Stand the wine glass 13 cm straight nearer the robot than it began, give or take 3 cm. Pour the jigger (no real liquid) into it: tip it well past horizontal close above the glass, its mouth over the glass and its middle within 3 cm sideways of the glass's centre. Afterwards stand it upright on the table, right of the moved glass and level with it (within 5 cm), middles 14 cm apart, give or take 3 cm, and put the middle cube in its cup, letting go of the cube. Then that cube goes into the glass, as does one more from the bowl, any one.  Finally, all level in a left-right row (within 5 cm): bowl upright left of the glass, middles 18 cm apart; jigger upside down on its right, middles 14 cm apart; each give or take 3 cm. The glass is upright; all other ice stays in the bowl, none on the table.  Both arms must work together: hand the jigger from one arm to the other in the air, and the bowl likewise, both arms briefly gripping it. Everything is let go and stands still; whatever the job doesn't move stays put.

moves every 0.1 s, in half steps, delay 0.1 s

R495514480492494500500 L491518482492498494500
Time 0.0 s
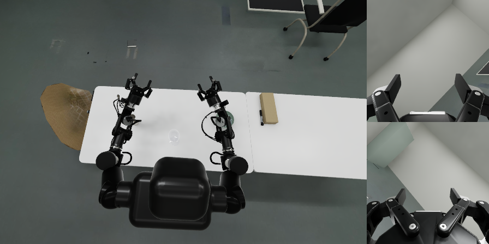C570 R537717401459478588567427513088e572736281 L455707400541461583428430503088e414733284

R490528461486486503500 L480536467485494489500
R488548439480480503495 L467560446477492485495
R486562427472478504495 L460572432471490480495
R483570411468474504492 L453586421467490478493
R480574403466472504495e554510437 L453590415465490476500
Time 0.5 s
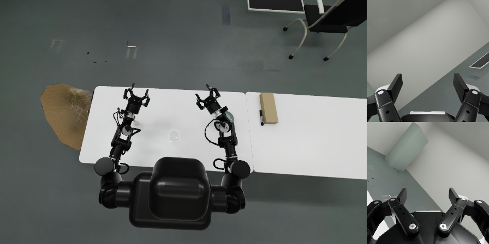C570 R532726387445491583565434537083e578740272 L448719388530473591419442510083e410740269

R482580401464474502494e559500438 L451592413463488476494
R480582399464474500500 L453592413462488474500
R480578401466478502493 L451592413464488474494
R480578401464480502495 L449592413465486476500
R478580399464482502493e551478451 L449592413463486476494
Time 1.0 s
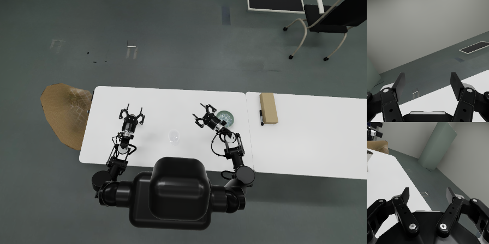C570 R526744362427512567555453569075e589741258 L436742366517499599407467516075e408744242

R478578399464486502495e555470455 L451590413462488474500
R482582399464488498494 L453590417465488476494
R480576399464488502500 L451590419465488478500
R476576399464490504494 L462584440471490482500
R476576403466494504495e526480466 L470576462479492487500
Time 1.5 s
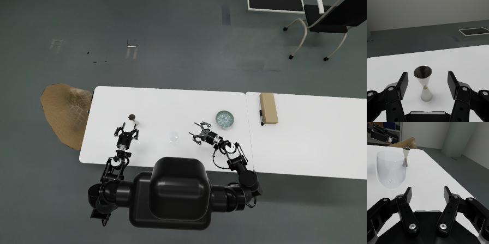C570 R519765334418530550546483587066e597737246 L424767345509529595401495511067e408740224

R471572418470496504494e523480483 L484572493487496491500
R472568434476494501500 L491568515492498496500
R464556462484496503500 L502556532
R457554480490500503500 L504550536
R454544497e479518525 L506540532
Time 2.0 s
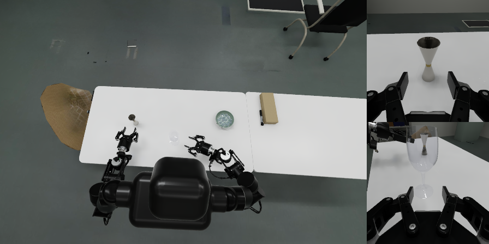C570 R512780320416536541544500590060e598737243 L421782347508535593400499509067e410742226

R454536507e480514533 L504532526
R465528512 L503516516
R471522510 L502504506
R482510505
R492502502
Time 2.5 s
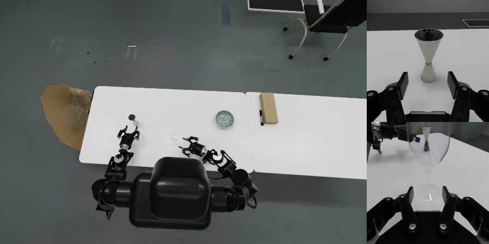C570 R503788321416536541544501590060e592741247 L421787351508535593400499509067e411744231

hold
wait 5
R490502505 L501504510500500500494
R482508509 L503508520500500500494
R471512516500500500489 L504510534500500500490
R465514520500500500489 L504512542500500500492
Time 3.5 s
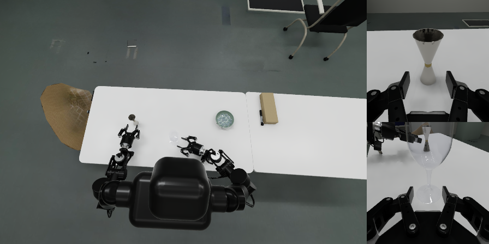C570 R500789322416536541544501590059e590742249 L422789354508535593400499509061e412745234

R459514522500498500487 L505512544500500500489
R459516522500500500492e472508536 L507514544500500500492
R467512518500500502491 L504512538502500500492
R473508514500498500495 L504508530502500500495e494498534
R486504509500500500460 L501506514500500500460e489496519
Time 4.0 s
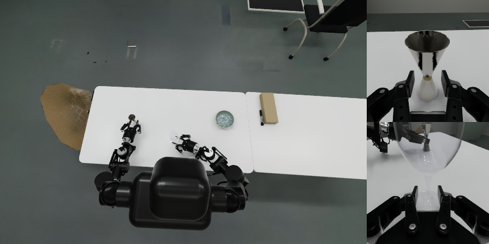C570 R492793327416536541544501590042e583745255 L423792363508535593400500509047e413747244

R494500502500500500460 L498500506500500500460
R500500500500500500472 L496500500500500500467
R500500500500500500490 L498500500498500500481
R500500500500500500490 L498500500498500500481
R500500500500500500490 L498500500500498500481
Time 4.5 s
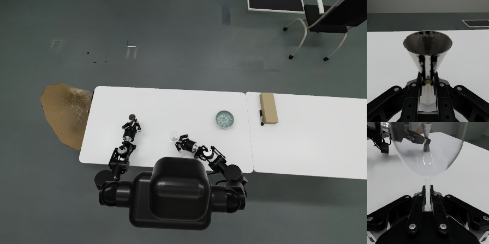C570 R490793328416536541544501590010e582745257 L424792365509535593400500510020e412746246

hold
hold
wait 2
R500494496 L502484498
R500486492 L506466496
R501480478500498500490 L516448493500506500490
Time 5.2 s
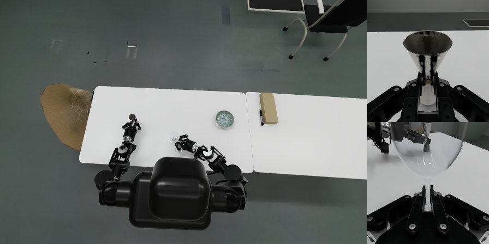C570 R490792327416536541544501590011e582745256 L424790365508535593400500509020e412746245

R502482466498496500490 L526442492500512500490
R501488448498492500490 L544440493502524500490
R500494436500488500490 L560444493502534500490
R500500424500488500490 L576452492500546500490
R497502420498486500490 L588456493500554500490
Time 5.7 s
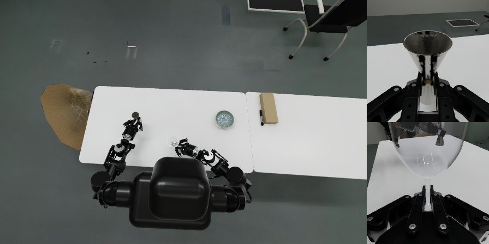C570 R489789316413535535538501593011e587744251 L436777362528535589404500529020e405743245

R497504422498486500490 L590456495502556502490
R500504428500488500490 L588460495502556502490
R499508440498492500490 L588462493502554502490
R499512452498494500490 L586460493504552502490
R500514470 L583466479508548504490e484464565
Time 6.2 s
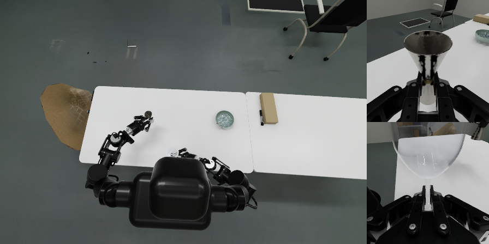C570 R489790299410536526528501596011e591742245 L459767359568535565431500572020e398736257

R501516482 L574472470512544505490e483462553
R501516490 L567484448516538507490
R500512492 L563486438520532507490
R500506496 L564492424522530507490
L562494422522528507490e478476501
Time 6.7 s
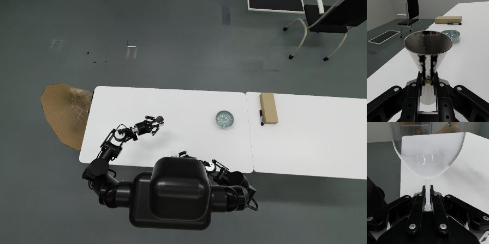C570 R489793296410536525527501596011e591742243 L478762347585531542461484591020e395731266

L559494420522528507490e476470507
L559496420525530509490
L558492427522528507490
L554492433520524505490
L543492445516520505490e495484516
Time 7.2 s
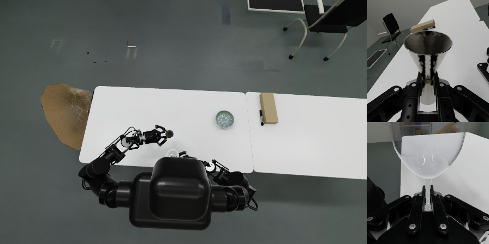C570 R489793295410536525527501596011e591742243 L492761328591530527486463592020e392728266

L535494456512516503490e493480520
L517496479508508502490
L506498494
hold
hold
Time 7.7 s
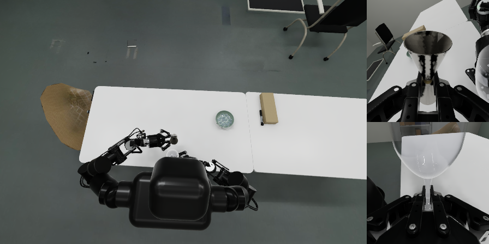C570 R489793295410536525527501596010e591742243 L498760321593530521494456590020e392726268

hold
R500500500500498500540 L500496498512504501490
R500500500500498500540 L500494498524508503490
R500498502500500500532 L500490496536510504490
R500498502502500500513 L500488494544512505490
R514492497 L501484486550514507490
R528486494 L501482482554516507490
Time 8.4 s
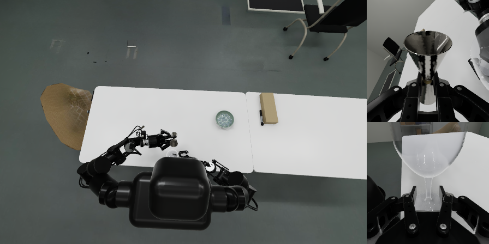C570 R489793295410536524527501596049e593741242 L498758320594527522505427568020e391725267

R550480491 L501478480554516505490
R564474490 L501476482556514505490
R578464499 L501472484556512505490
R587454509 L503468484556512505490
R586442533500504496500 L503466486556512507490
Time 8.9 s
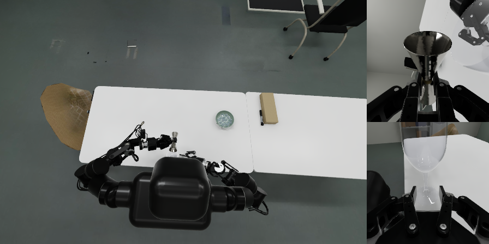C570 R503786294410535525527502596049e601733240 L499752316595522522516404525020e389724264

R581436551500506492500e555424519 L503466488556512507490
R566428572499512488508e546426531 L503464488556510505490
R555424589499516484508 L503466484556510505490
R540418602499520484512 L503468480558510507490
R532418608497522484508 L503470480558508507490
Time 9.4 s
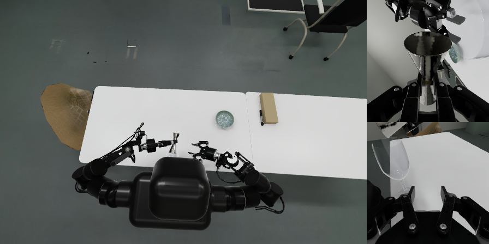C570 R520770310416543533538504592056e612718245 L500744313596516521522407470020e387723262

R526420603497520484511 L501472476558508505490
R524422601499520484508 L500474472556508505490
R517434583501516488507 L498480470556508507490
R510444566502512492500 L498482470558506507490
R504468536502506496500 L496486472552506505490
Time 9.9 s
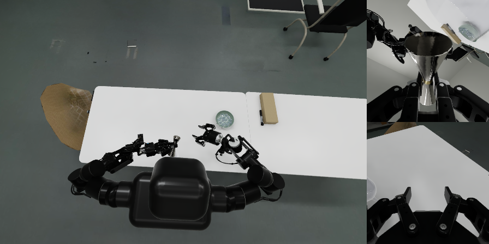C570 R526754333430556544555503584070e612713255 L500737307597510522524440424020e385720259

R499482516e505476514 L496488472548506505490
R498494504e508474508 L495494480540504504490
R506494506 L495494484530502502490
R504494504 L498498492514500501490
R502496502
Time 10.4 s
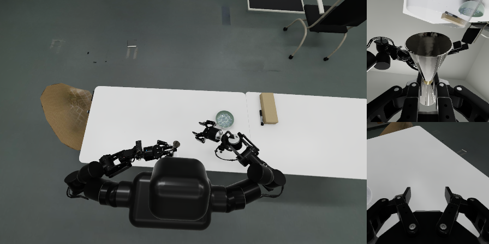C570 R526751336431556545556502583070e612710259 L499735302598506521522472406019e383718257

R500496502
R500496502
R500496502
R500496502
R500496502
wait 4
L501502510484498499490
L501504522468498496490
L502506536454496495490
L505508544442494493490
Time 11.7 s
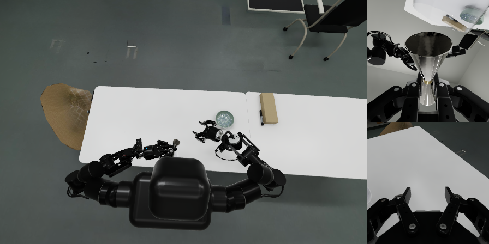C570 R526751336431556546556502583071e612710259 L499736304597508521523456413019e384719258

Re504482504 L505512548433492492490
Re504478506 L503514552427490492490
L501520552425488492490
L501524552427488490490
L499532548425488490490
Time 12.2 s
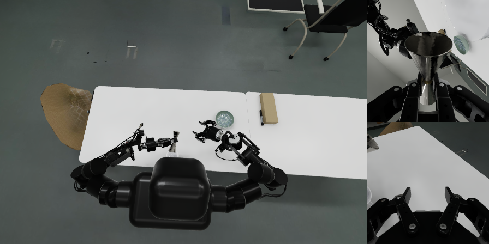C570 R526751336431556546556502583071e613707259 L500741316596515523522410463019e387722264

L497534548425486492490
L497536546427484492490
Re502486504 L499534544427484490490
Re502484504 L503534544431482488490
L505532544435478486490
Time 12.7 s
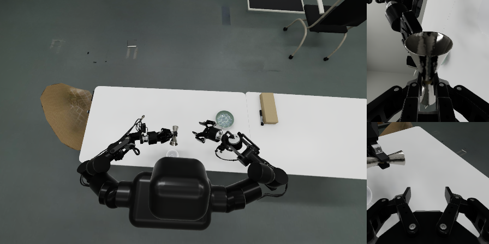C570 R526751336431556546556502583071e613706260 L499750326595521523513407534019e392725270

L508530542439472486490
L510528539441470485490
R486494503500490498500 L514526535441470483490
R470486508500480498500 L512528537441468483490
R449472517500478498500 L514526537441468483490
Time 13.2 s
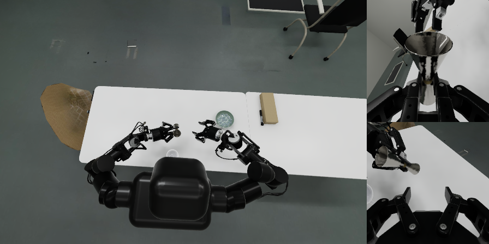C570 R525750336429557542552501585071e612705263 L502758336590525535485441580019e398730272

R435464522498478498500e468488572 L514526537441468483490
R427468524500488498500e464488570 L512522535447470485490
R432476528 L510520533451472487490
R439496520500502500500 L508514528461478488490
R449512519 L507510524471482490490
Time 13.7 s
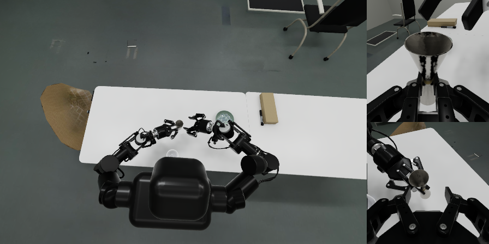C570 R510745341427559535544501590071e605705277 L506764344584533544457490590019e406736273

R457524515500502500494e470498534 L503506516486490495490
R459528516500500500494e472492534 L498502508
R469522514500498498494 L496498504
R475514513 L498498504
R486508507500500500460 L498498504
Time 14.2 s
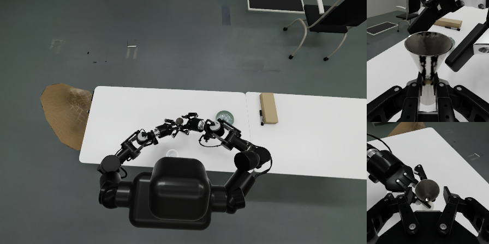C570 R501750345427559535544502590065e598706284 L507765346582535545452500588019e409738273

R494504502500500500460 L498498504
R498502500500500500460 L498498504
R498502500500500500460 L498498504
R498502500500500500460 L498496504
R498502500500500500460 L500496502
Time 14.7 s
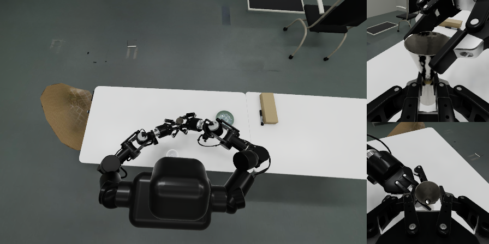C570 R500751346427559535544502590048e597707285 L506765346582535545452500588019e409738273

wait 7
L500498502500500500533
L500498502500500500533
L500500500500500500527
L498504500500500500508
L498506500
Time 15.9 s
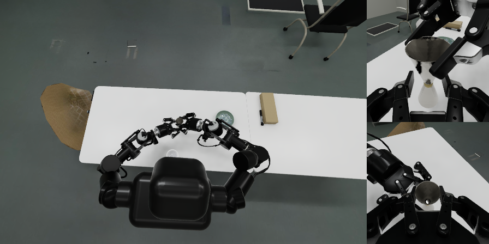C570 R499751346427559535544502590048e597707285 L507764346582534546452499588050e409738273

L498508498
L496508498
L476500493
L455492487
R515506477 L429480490490494499500
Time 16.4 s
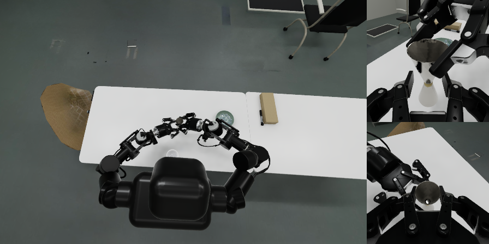C570 R499751346427559535544502590048e598707284 L504762346583533545452499588050e407737272

R529514452e536484468 L417470491482492495500
R548528423e555480443 L408460505473488492507
R561534404 L407454513465484486507
R568538392 L407450519463480484509
R570542388 L407452521463480484506
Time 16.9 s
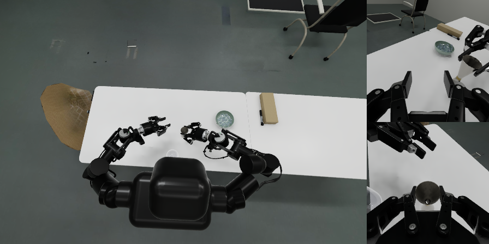C570 R508756329427558535544501590048e607703273 L484751346582535545445524580057e395730267

R569542386 L421462519469484488506e460452496
R569544386 L435472516477488491500e460448500
R556546401 L463490510488494499500
R545552413 L484502505
R522552437 L496506502
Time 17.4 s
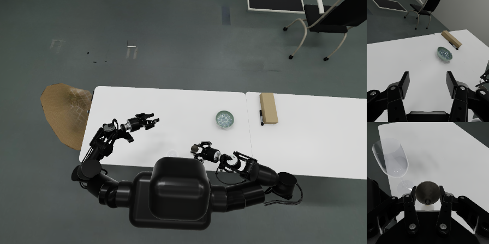C570 R524767302427558536544500590048e617696252 L470742349581537546441544568063e387721266

R507552455 L496506502e484470505
R499542476 L496506500e480462507
R495532486 L492510500
R498520496 L496508500
R498514498 L496506500
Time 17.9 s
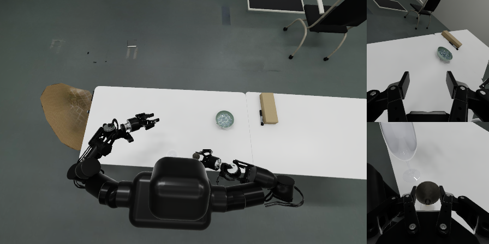C570 R525776296427559535544501590048e617698250 L470742349581537546441544568063e385717267

R498506498 L496506500e492480502
R498502498 L496506500e492480502
L494508500
L496506502
L496506502
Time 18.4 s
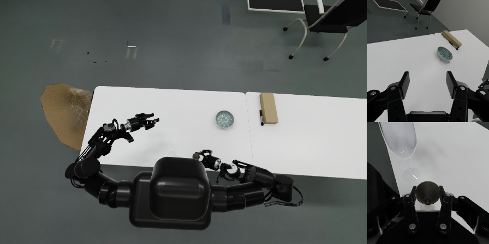C570 R525777296427559535545501590048e617700250 L470742349581537546441544568063e384715267

L496506500
L496508500
L496508500
L496506500
L496506500
L496506500
L496506500
L496506500
L496506500
L498506500
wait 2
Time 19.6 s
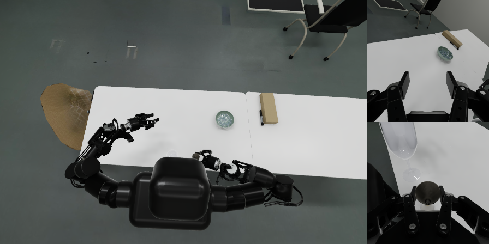C570 R525777296427559535544502590048e617700250 L470742349581537546441544567063e384715267

hold
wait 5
R500500500500500500523
R500500500500500500523
R500500500500500500520
R500500500500500500505
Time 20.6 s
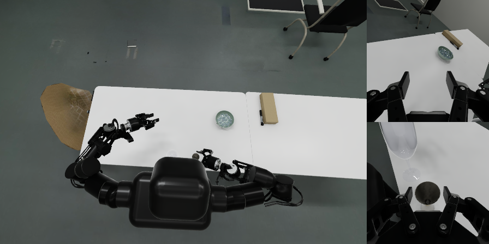C570 R525777296427559535544502590067e617699250 L470743349580538546441544567063e384715267

hold
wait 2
R512490493
R523482489
R542474494
R556470503
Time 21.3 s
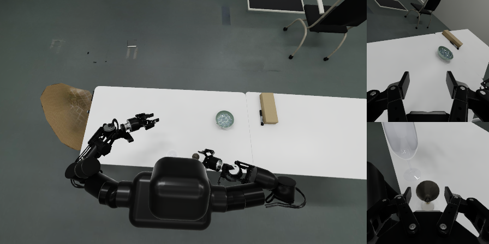C570 R528775294427558535544502590069e617696248 L470743349580538546441544567063e384715267

R572470530502504496500
R585474553502508496500
R591486581500516494500
R596496597496524492500
R592506603493534490490
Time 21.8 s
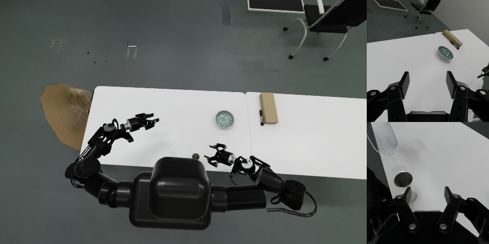C570 R546770305431560539552504586069e618686245 L470743349580538546441544567063e384715267

R592512605493540490490
R586516603494542492487
R586516603491544490492
R584516601491544490490
R582512605494544492493
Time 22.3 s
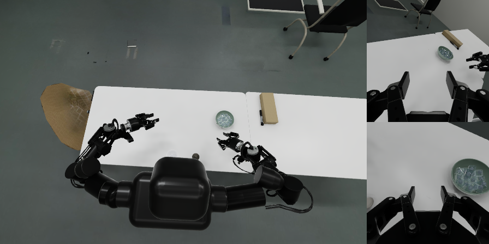C570 R570774331455570555580505560054e618690250 L470743349580538546441544567063e384715267

R576516602492542492490
R570518598494538492492
R553520587496530496493
R538524574496522498500
R519524555498512498500e478540537
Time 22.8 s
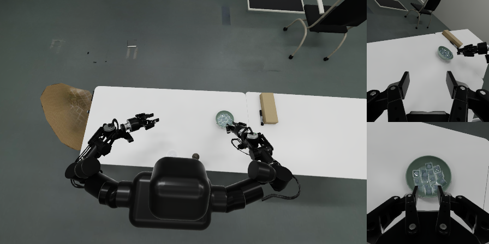C570 R589781355480576561596502529041e614699261 L470743349580538546441544567063e384715267

R506520540e482534527
R499516516
R500508502
hold
hold
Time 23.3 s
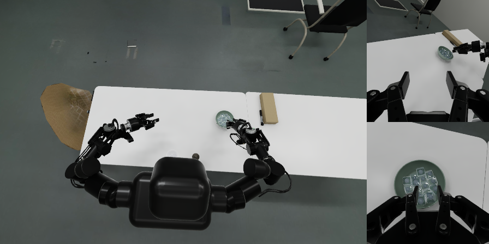C570 R591784361482577562597502526041e611705266 L470743349580538546441544567063e384715267

hold
R486504507
R475508513
R459514522
R456514529
R461518524
R475522517
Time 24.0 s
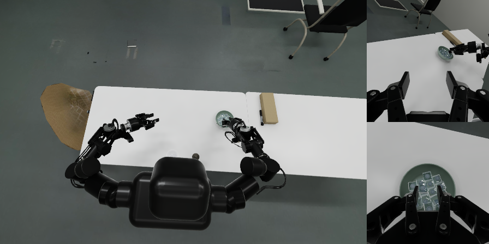C570 R584788365482577562597502526041e608709270 L470743349580538546441544567063e384715267

R489524511
R491524511
R494522506
R494518504
R498510502500500500460
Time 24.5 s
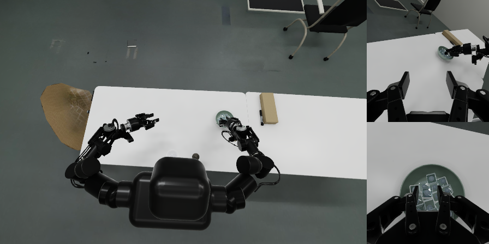C570 R582794368482577562597502526041e604712274 L470743349580538546441544567063e384715267

R498504500500500500460
R498500500500500500472
R498500500500500500479
R498500500500500500479
R498500500500500500479
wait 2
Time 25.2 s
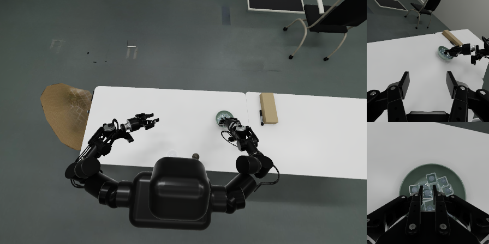C570 R581794368482576562597501526022e604713274 L470743349580538546441544567063e384715267

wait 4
R500486496
R498472494
R495452486500496500490
R487440477502490500490
R469436454502476500490
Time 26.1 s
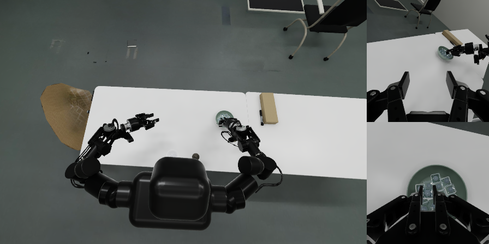C570 R578787365479577561596502529022e607708270 L470743349580538546441544567063e384715267

R452440433502464500490
R441446415502454500490
R434450406502450500490
R432458402502450500490
R428464400502452500490
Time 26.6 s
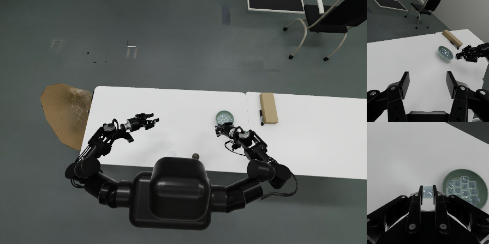C570 R563775345458576550579503562022e614698262 L470743349580538546441544567063e384715267

R426474398502454500490
R424478396502454502490
R424482394500454502490
R424484394500456500490
R424484398502456500490
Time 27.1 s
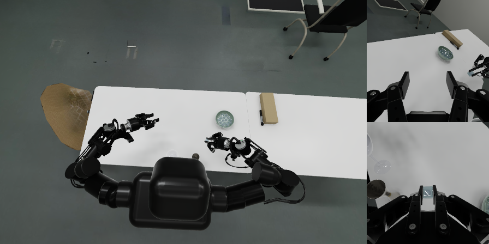C570 R542769317440575529546502589022e616691256 L470743349580538546441544567063e384715267

R426484402502456502490
R441494421500468502490
R452502441500476502490
R470512464500486500490
R483520479
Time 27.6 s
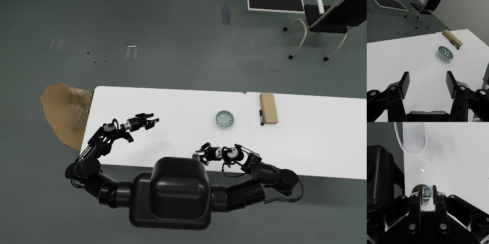C570 R527768296434574510517501599022e616692256 L470743349580538546441544567063e384715267

R493520488
R495516488
R498508494
R498504496
hold
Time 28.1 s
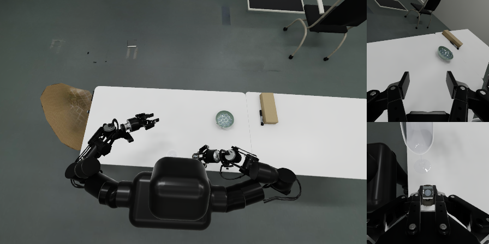C570 R526771294434574510516502599022e616694257 L470743349580538546441544567063e384715267

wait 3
R500500500500500500524
R500500502500500500524
R500500502500500500520
R500500500500500500505
R502500502
